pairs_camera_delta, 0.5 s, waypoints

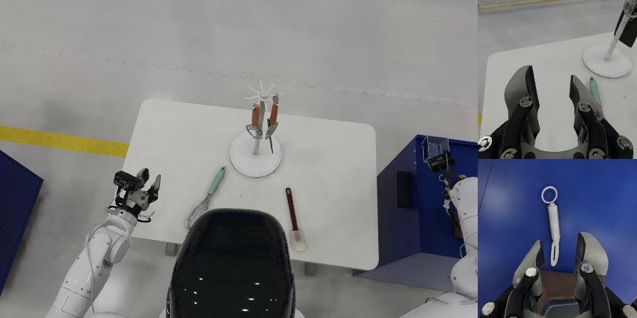R 699 90 1139, 36 -3 93, 83 -44 -34, 35. L -266 51 1103, 41 -76 51, 91 38 -17, 35. Camera 1292, 0 -41 -91

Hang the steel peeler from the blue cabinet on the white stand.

R: position x=+9 y=+1 z=+8 rotation rx=-1.0 ry=+1.2 rz=-0.1 grip=+1 | L: position x=-12 y=+3 z=+4 rotation rx=-0.6 ry=-0.6 rz=-0.5 grip=+1
